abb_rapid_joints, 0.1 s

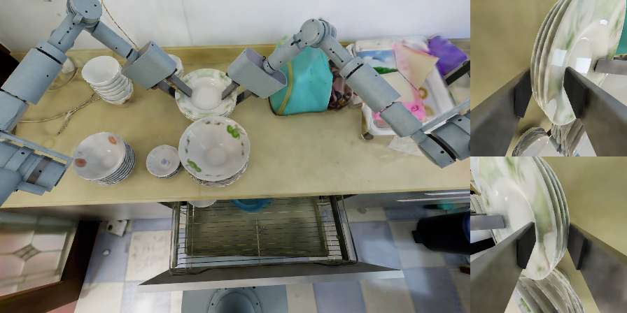R joints 2 84 40 -54 73 72 35, 739 12 84, 5 60 -80, -7 -79 -60, 41. L joints -9 82 -45 -48 -78 86 -22, 754 171 85, -7 -59 -80, -7 -80 60, 41. Base. Head 0 68. Camera 305 0 642, 37 0 -93, 0 -100 0
T_ROB_R: MoveAbsJ [1.9,83.6,39.7,-53.9,73.4,72.2,35.0], vmax, fine, tool0;
T_ROB_R: g_MoveTo 41.2;
T_ROB_L: MoveAbsJ [-8.6,82.0,-45.2,-48.3,-77.9,86.4,-22.0], vmax, fine, tool0;
T_ROB_L: g_MoveTo 41.1;
Set_base [0.0,0.0,0.0];
Set_head [0.0,68.0];

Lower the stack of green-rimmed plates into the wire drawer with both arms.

T_ROB_R: MoveAbsJ [2.7,83.4,39.8,-54.9,73.6,73.1,36.1], vmax, fine, tool0;
T_ROB_R: g_MoveTo 34.2;
T_ROB_L: MoveAbsJ [-9.3,81.7,-45.4,-49.2,-78.2,87.3,-23.1], vmax, fine, tool0;
T_ROB_L: g_MoveTo 34.2;
Set_base [-0.1,0.0,0.0];
